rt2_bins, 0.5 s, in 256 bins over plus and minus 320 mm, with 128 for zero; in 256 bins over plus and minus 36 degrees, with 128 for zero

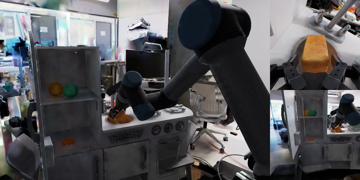R 763 9 315, 66 -25 -71, 2 -94 35, 73. Camera -11 604 642, 72 -66 -21, -68 -74 0

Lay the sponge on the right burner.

0 129 128 127 129 127 128 157
